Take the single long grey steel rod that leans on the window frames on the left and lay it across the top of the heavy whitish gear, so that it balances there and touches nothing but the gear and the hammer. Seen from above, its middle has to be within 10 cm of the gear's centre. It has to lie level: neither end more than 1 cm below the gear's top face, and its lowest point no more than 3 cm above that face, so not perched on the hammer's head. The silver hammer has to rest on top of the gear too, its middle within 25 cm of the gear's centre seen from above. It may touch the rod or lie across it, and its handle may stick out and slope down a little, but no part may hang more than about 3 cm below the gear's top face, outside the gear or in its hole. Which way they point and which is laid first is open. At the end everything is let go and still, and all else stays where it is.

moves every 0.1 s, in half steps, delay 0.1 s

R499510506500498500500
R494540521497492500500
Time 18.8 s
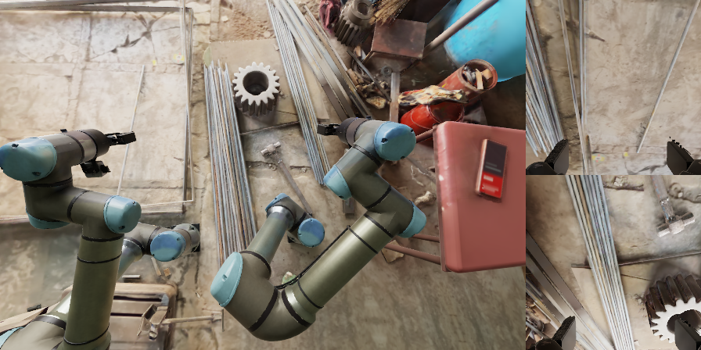C580 R571666322496588547400499493087 L394665310493587548401497490088

R482584541492486499500
R465630555489478499500
R442666558486474499500
R419694549485468497500
R396710531483466496500
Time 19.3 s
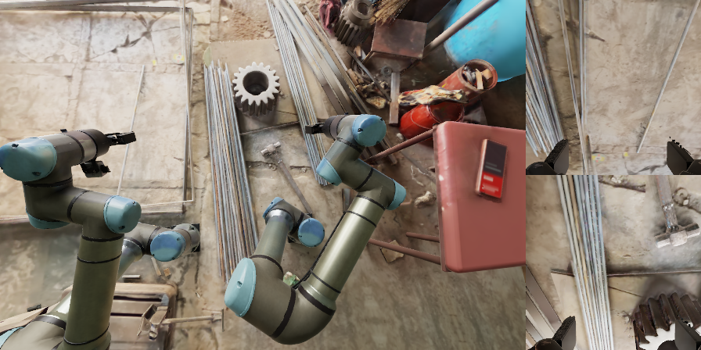C580 R564690332490591540402499479087 L394665310493587548401497490088

R382714504484464493500
R376704478484466493500
R381684456485468491500
R400654445489474493500
R424614446492478494500
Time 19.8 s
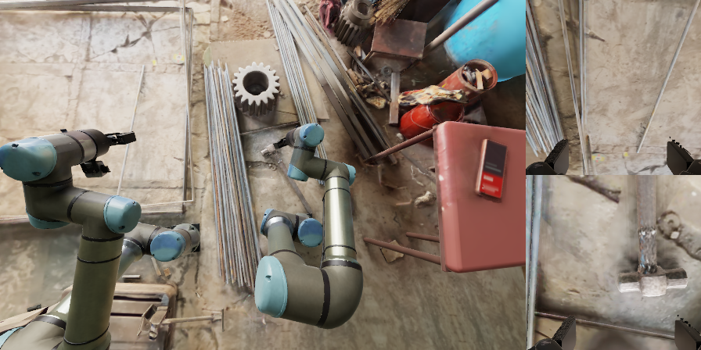C580 R538736330487596525411499454087 L394665310493587548401497490088

R454570460495486497500
R479530481497494497500
R496508495
hold
hold
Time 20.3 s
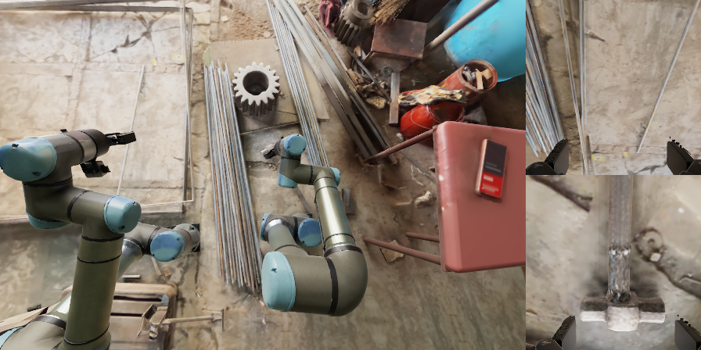C580 R530748323487597521415500447087 L394665310493587548401497490088

hold
R503510495500500500463
R508518488498500501463
R511524485498500501465
R511524485501500502480
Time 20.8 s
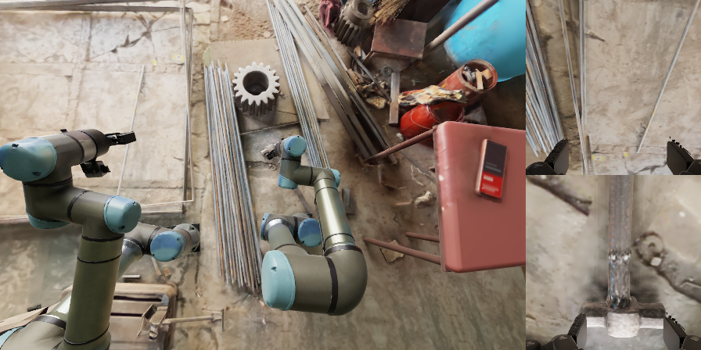C580 R531750322487597521415500447063 L394665310493587548401497490088

R510526487501500502495
R511526485
R511526485
R511526485
R507518489
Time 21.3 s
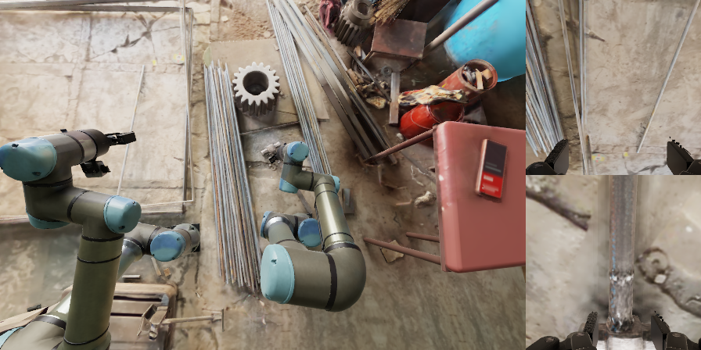C580 R534755319486597521415499448050 L394665310493587548401497490088

R505520493
R502524496
R505532496
R505532496
R503526497
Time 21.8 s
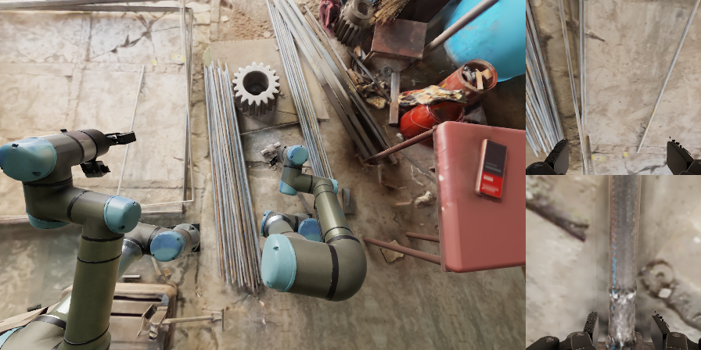C580 R535761317486597521415499448050 L394665310493587548401497490088

R499524498
R498522501
R498520501
R500516500
R500514500
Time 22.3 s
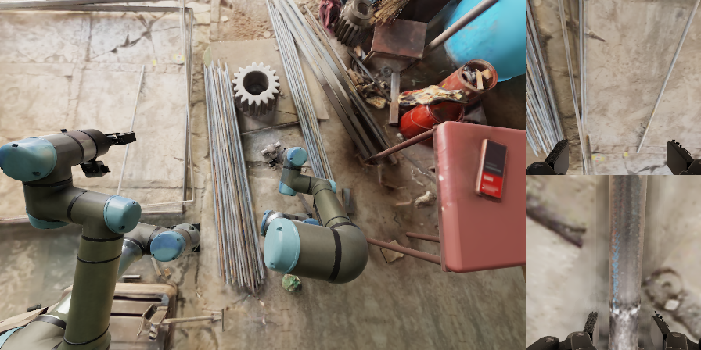C580 R535766317486597521415499447050 L394665310493587548401497490088

R500514500
R498512501
R498508501500500500460
R500504500500500500460
R500500500500500500460
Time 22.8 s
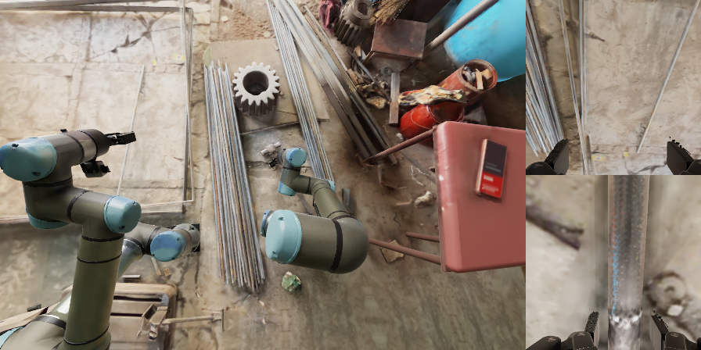C580 R535769317486597521415499447041 L394665310493587548401497490088

R500500500500500500466
R499500498500500500472
R500500500500500500472
R500500500500500500472
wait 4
R500490500
R500480500
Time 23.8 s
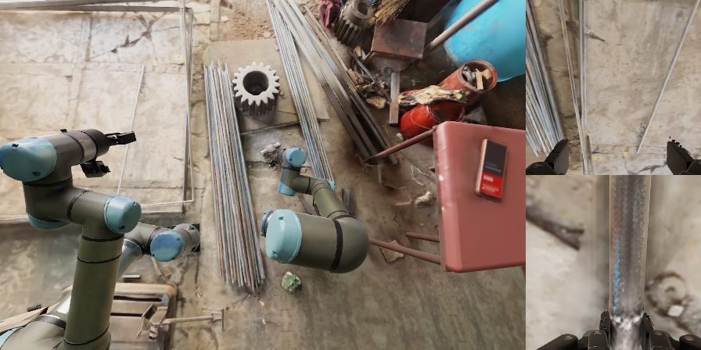C580 R535769317486597521415499447028 L394665310493587548401497490088

R500458503
R501444504
R501456504
R501480504
R501498504
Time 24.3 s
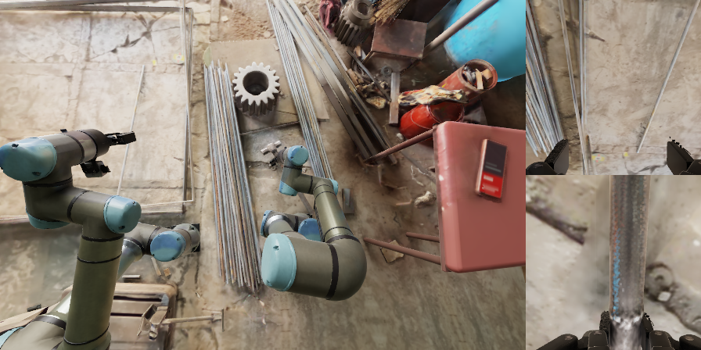C580 R535761316486597520415499447028 L394665310493587548401497490088

R501498504
R501496504
R501496504
R501498504
hold
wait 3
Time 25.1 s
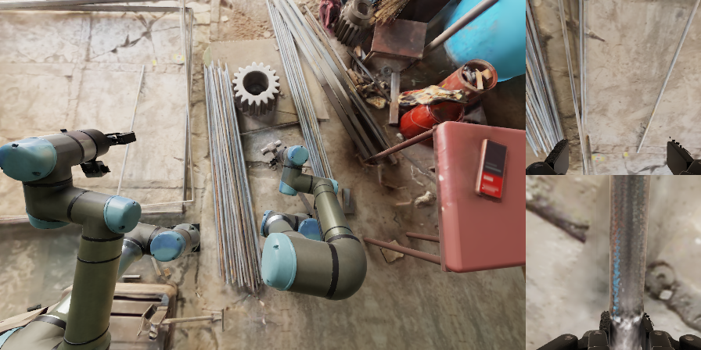C580 R535761317486597521415499447028 L394665310493587548401497490088

R499480506
R497460513
R492436540500504500490
R487430563
R482422582500508500490
R482424582500508500490
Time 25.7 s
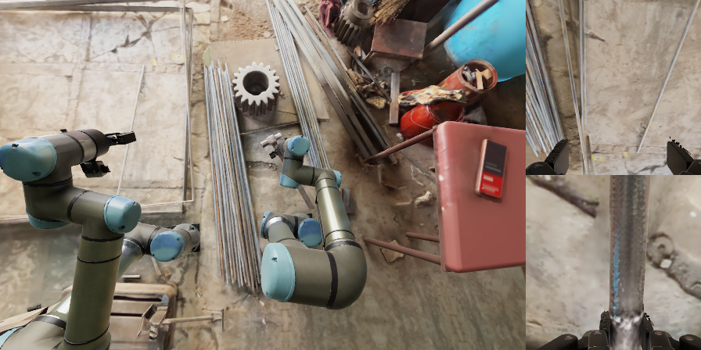C580 R533750325487597521414499449028 L394665310493587548401497490088

R482424585500510500490
R483424584500508500490
R483422584500508500490
R483422584500508500490
R484430578500508500490
